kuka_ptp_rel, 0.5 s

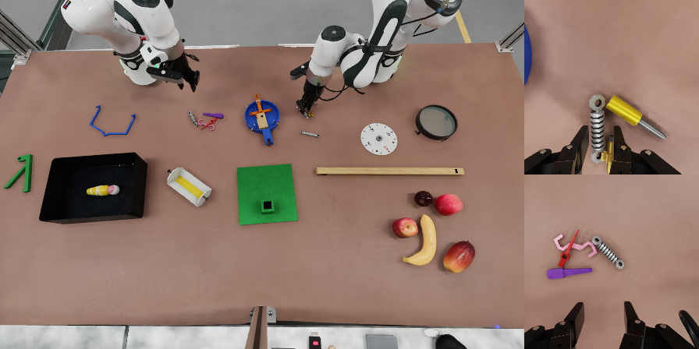R joints 55 -31 -1 -172 -1 142 69, 177 -278 149, 0 0 -100, -24 -97 0, 47. L joints -46 8 -7 -162 30 176 60, 199 196 28, 7 -10 -99, -62 78 -12, 30. Camera 819 26 939, -33 -2 -94, 0 100 -2

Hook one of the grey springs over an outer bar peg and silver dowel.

R: PTP_REL {A1 -0.09, A2 0.11, A3 0.05, A4 0.03, A5 -0.07, A6 0.03, A7 0.11}
R: GRIP(47.3)
L: PTP_REL {A1 -0.44, A2 0.05, A3 0.46, A4 -0.06, A5 -0.18, A6 0.17, A7 0.20}
L: GRIP(29.0)
